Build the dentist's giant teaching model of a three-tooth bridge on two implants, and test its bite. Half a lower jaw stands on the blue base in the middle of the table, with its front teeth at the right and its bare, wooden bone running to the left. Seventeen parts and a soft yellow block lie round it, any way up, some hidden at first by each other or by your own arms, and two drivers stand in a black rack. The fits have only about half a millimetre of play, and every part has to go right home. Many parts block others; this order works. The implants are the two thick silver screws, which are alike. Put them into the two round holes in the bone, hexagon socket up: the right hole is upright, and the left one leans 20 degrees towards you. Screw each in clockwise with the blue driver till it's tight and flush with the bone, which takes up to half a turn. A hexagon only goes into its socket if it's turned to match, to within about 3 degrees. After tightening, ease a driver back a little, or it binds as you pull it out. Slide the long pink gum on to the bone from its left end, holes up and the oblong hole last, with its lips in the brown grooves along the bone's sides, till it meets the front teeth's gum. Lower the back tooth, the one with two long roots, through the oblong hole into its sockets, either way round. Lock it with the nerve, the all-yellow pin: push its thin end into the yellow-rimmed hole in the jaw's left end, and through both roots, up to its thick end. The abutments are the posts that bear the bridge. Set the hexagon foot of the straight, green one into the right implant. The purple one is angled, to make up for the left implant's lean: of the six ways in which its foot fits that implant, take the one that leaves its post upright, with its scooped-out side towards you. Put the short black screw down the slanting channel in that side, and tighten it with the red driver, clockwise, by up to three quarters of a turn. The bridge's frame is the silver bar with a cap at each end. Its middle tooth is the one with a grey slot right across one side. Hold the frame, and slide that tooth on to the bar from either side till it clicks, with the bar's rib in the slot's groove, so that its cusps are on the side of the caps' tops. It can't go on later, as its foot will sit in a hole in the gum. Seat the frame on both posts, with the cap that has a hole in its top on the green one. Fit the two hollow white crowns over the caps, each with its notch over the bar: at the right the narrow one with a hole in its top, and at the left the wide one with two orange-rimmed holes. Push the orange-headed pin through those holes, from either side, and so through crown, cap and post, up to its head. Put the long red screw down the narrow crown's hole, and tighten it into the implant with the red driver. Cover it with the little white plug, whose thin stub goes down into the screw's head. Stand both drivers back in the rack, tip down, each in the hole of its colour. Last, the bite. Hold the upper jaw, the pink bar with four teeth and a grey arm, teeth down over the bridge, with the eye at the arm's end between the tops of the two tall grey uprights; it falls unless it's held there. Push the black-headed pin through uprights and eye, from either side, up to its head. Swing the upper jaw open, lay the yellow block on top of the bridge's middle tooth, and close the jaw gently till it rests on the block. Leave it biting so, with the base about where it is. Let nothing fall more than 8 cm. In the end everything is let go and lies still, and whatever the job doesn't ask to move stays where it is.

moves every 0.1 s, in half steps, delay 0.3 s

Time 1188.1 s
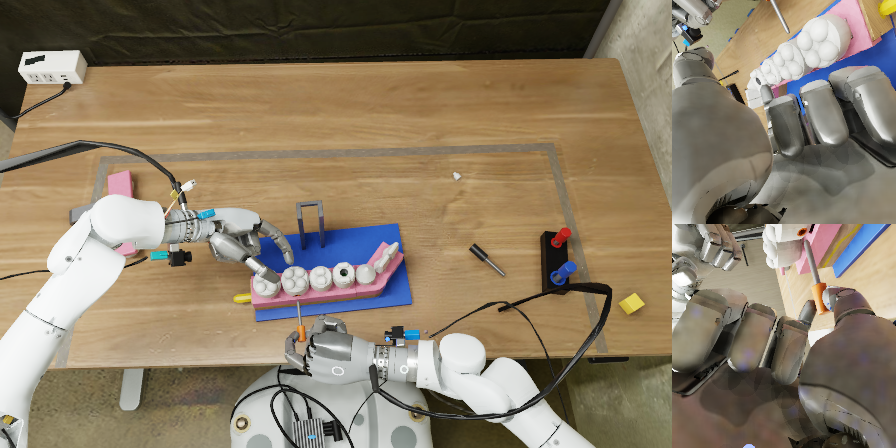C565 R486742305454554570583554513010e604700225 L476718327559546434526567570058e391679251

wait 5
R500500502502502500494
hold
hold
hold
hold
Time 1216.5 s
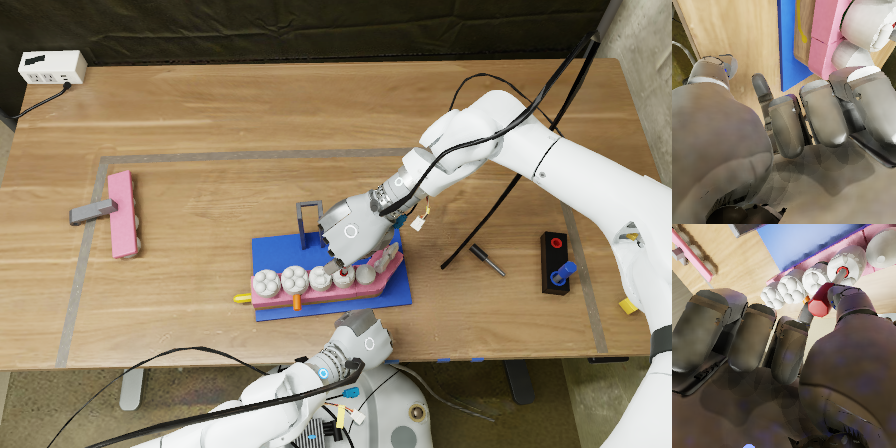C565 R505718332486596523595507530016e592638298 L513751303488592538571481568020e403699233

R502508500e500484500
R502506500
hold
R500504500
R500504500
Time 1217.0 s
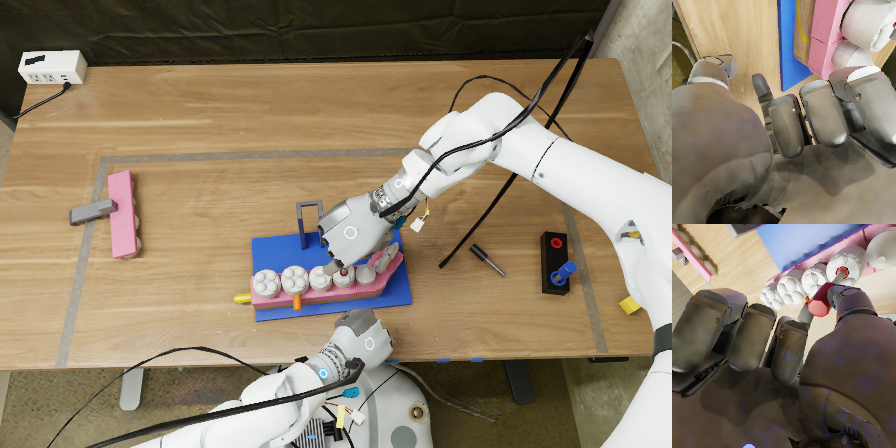C565 R505719332486596523595507530016e591636298 L513751303488592538571481568020e403699233

R500506500
R500506500
R500508500
R502508500
R502508500e500492500
R500506500e500490500
R500500500500500500490
hold
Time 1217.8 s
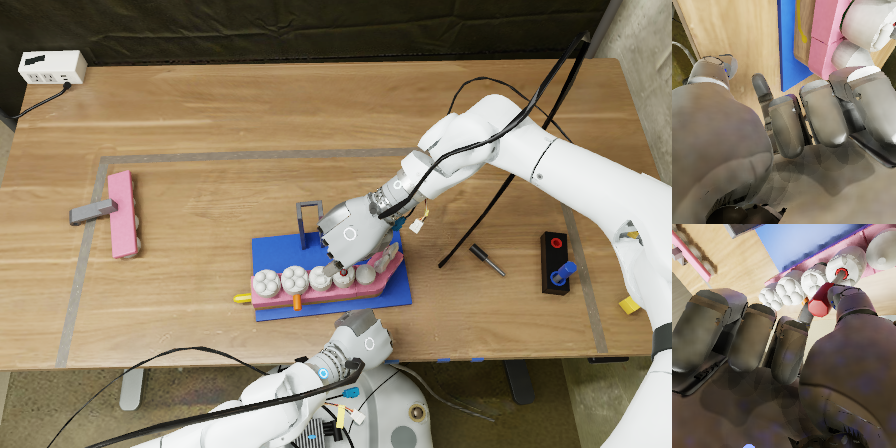C565 R505720332485596523595507530016e591636298 L513751303488592538571481568020e403699233

hold
hold
R500502500500504500490
R500502500500510500490
R500504500500516500490
R500506500500518500490
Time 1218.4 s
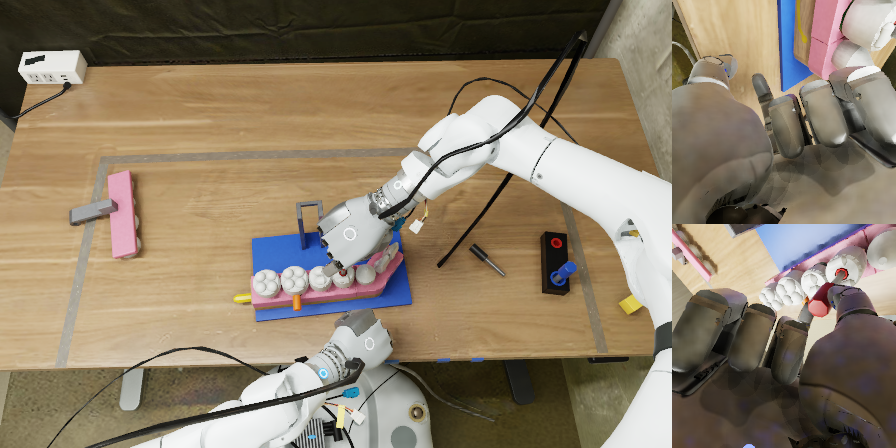C565 R505720332485596523595508529016e591635298 L513751303488592538571481568020e403699233

R502506498500524500490
R502504498500528500490
R502502498500530500490
R502502498500532500490
R502502496500532500490
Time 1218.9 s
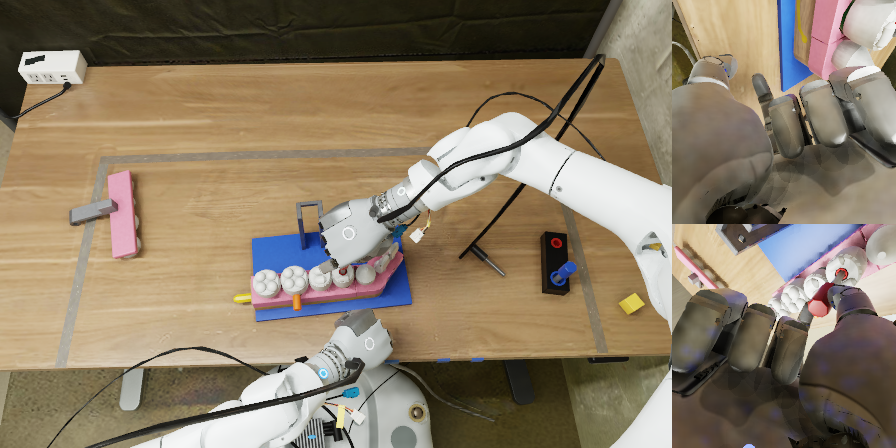C565 R504720332489596525599508515016e597636295 L513751303488592538571481568020e403699233

R502504496500532500490
R502504496500534500490
R502504496500534500490
R500504496500532500490
R500504496500532498490
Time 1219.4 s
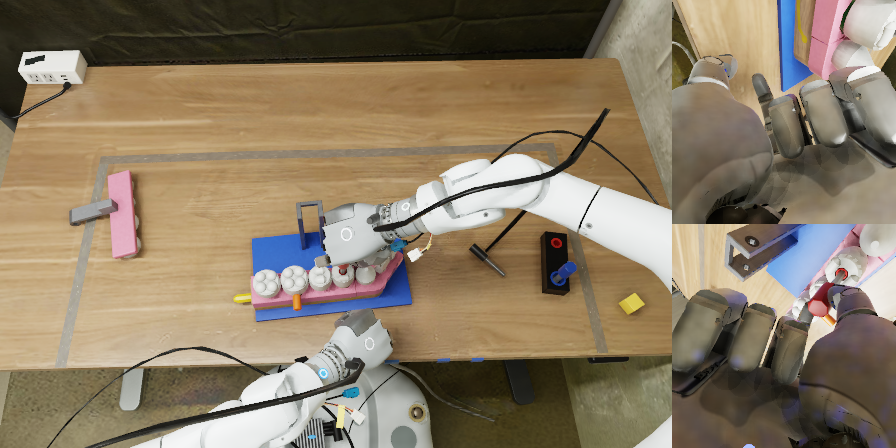C565 R504720332497596527598508483016e607638286 L513751303488592538571481568020e403699233

R502502496500532498490
R502502496500532500490
R502502496500534500490
R500506496498534500490
R500510496498532500490
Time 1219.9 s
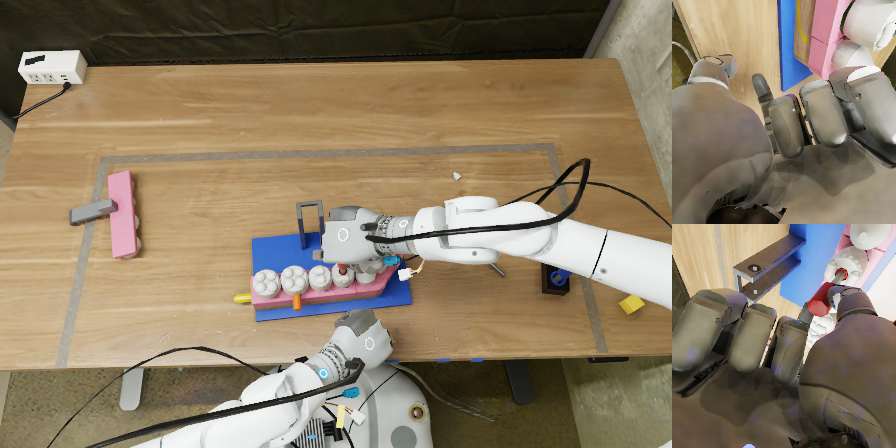C565 R504720332506596527589508454016e614641279 L513751303488592538571481568020e403699233

R500508496500532500490
R500506494500532500490e496530498
R500504494500532500490e492530506
R500504494498532500490
R498504494498530498490
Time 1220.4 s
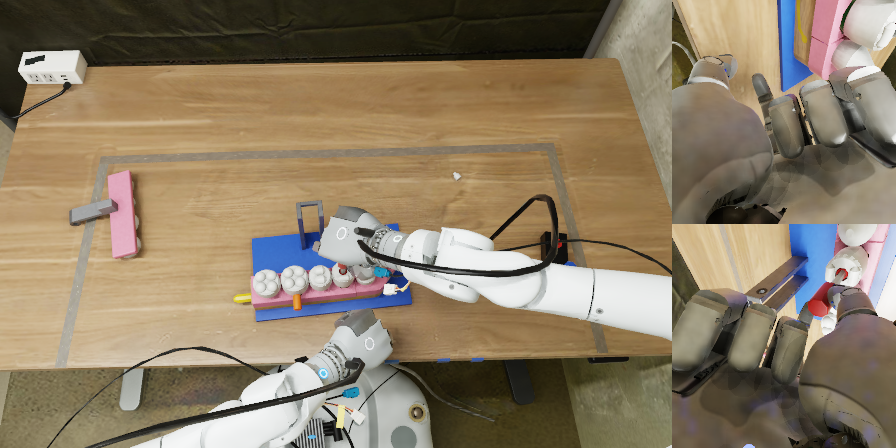C565 R504721332512596524572508431016e615644277 L513751303488592538571481568020e403699233

R496508494500530498490
R496512494500532500490
R496512494498532500490
R496510494498532500490
R496508494498530500490
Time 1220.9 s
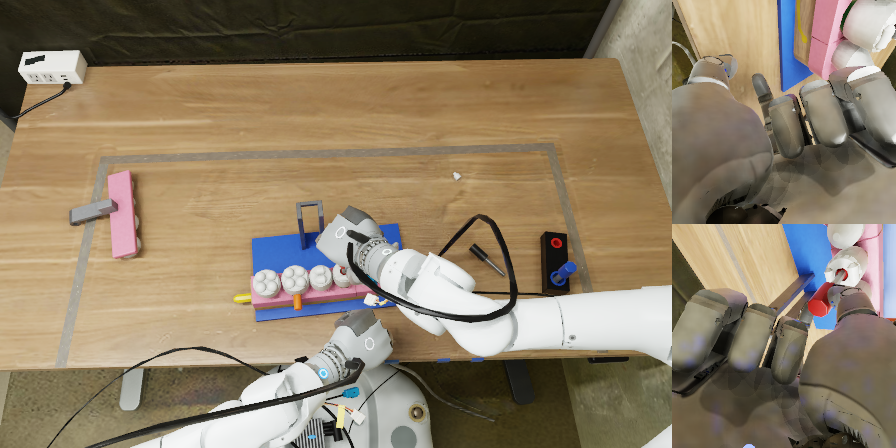C565 R505721332520596519546508412016e609651282 L513751303488592538571481568020e403699233

R496508494498526498490
R496508494498514498490
R496506494e488510503
R502506496e500510496
R502506498
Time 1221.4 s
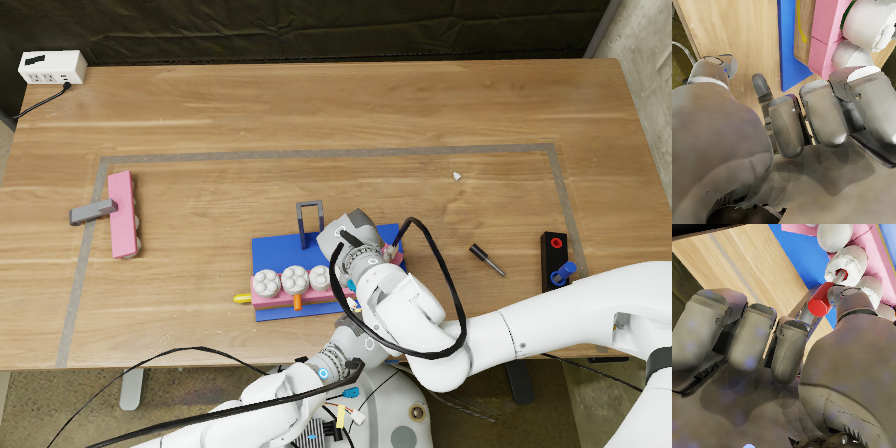C565 R504721332523596513521508402016e597657291 L513751303488592538571481568020e403699233

R500500500
hold
hold
hold
hold
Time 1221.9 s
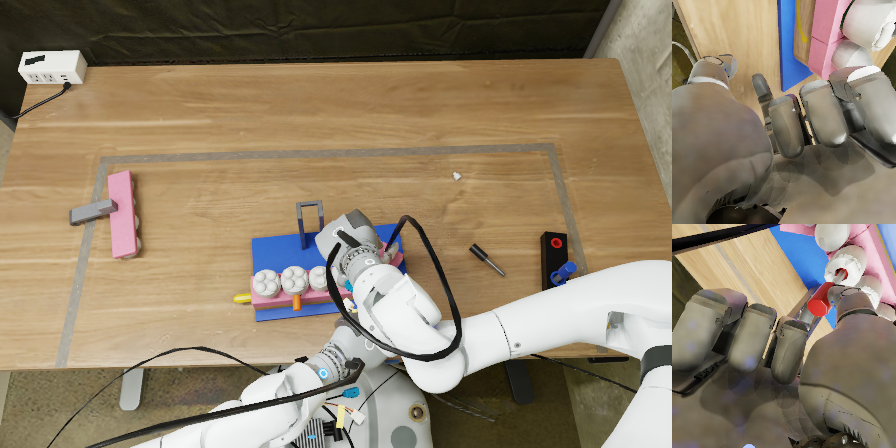C565 R504721332524596513520508402016e596657291 L513751303488592538571481568020e403699233

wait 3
R500500500502500500524
R500500500502500500524
R500496500500500502516
R500486502
R498482502502482502500
R498482502502464500500
R508484506502462502500
